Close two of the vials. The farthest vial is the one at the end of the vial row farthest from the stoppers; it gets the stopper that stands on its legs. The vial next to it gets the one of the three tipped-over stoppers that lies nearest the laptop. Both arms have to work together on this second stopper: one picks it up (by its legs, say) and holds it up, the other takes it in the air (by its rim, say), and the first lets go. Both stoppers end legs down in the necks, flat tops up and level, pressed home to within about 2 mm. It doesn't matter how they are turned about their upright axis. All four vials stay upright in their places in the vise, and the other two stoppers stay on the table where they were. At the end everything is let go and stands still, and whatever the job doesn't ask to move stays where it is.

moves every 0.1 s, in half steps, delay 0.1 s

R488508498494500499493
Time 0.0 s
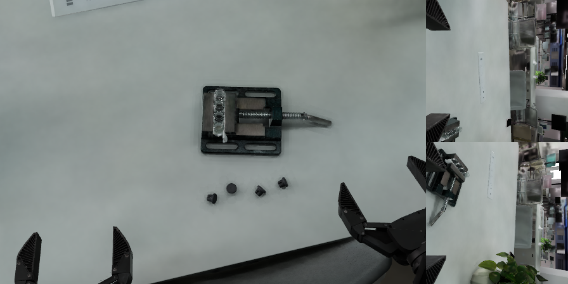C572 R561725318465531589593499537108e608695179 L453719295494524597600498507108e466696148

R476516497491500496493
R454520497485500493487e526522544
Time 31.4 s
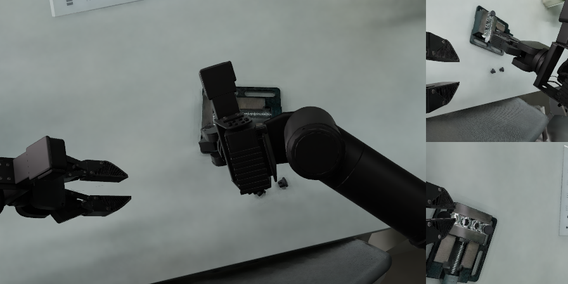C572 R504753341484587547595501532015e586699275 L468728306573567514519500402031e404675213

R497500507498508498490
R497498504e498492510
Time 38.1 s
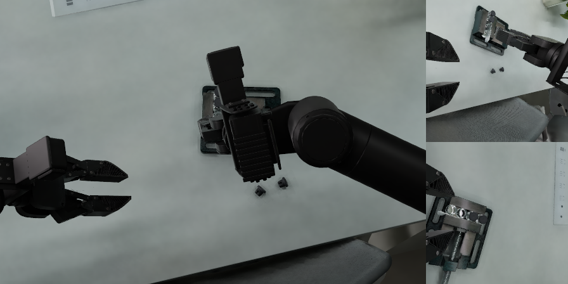C572 R507747343487587547596500528050e591691283 L468728306573567514519500402031e404675213

hold
hold
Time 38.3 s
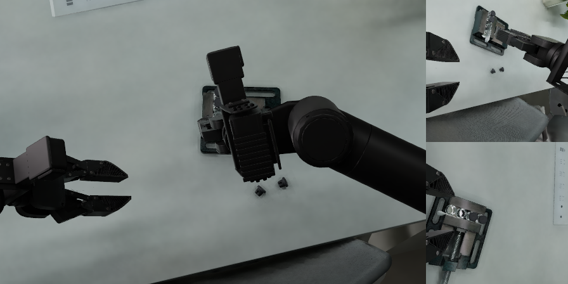C572 R507747343486587547596500528050e591691283 L468728306573567514519500402031e404675213

hold
hold
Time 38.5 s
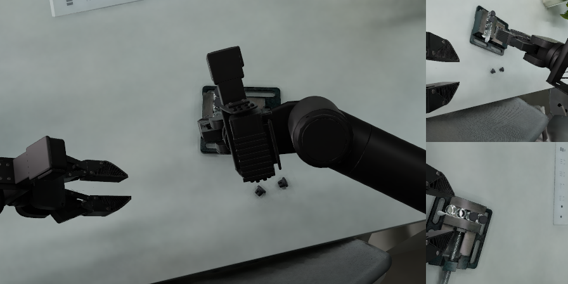C572 R507747343487587547596500528050e591691283 L468728306573567514519500402031e404675213

hold
hold
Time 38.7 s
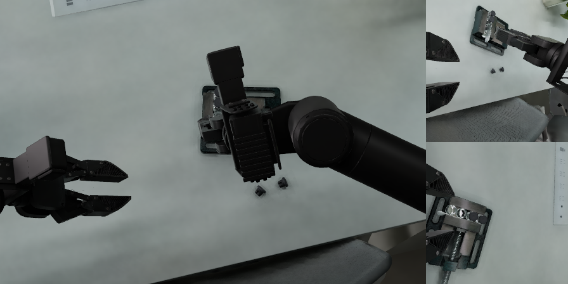C572 R507747343487587547596500528050e591691283 L468728306573567514519500402031e404675213

hold
hold
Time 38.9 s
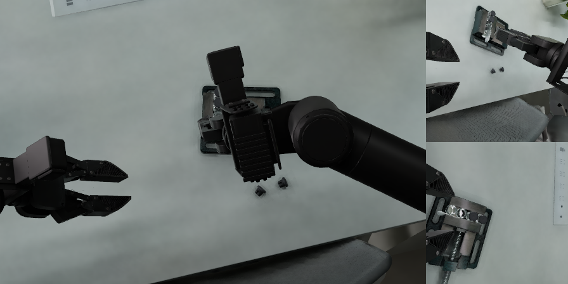C572 R507747343487587547596500528050e591691283 L468728306573567514519500402031e404675213

hold
hold
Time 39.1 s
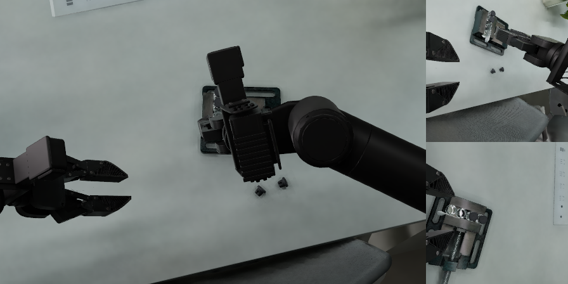C572 R507747343487587547596500528050e591691283 L468728306573567514519500402031e404675213

hold
hold
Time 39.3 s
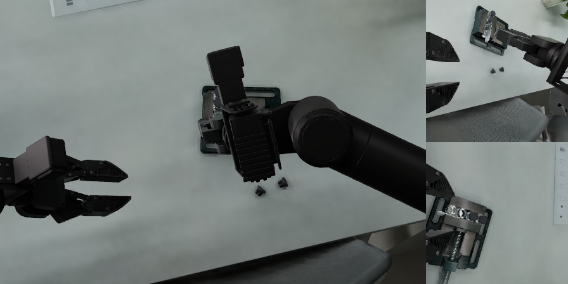C572 R507747343487587547596500528050e591691283 L468728306573567514519500402031e404675213

done
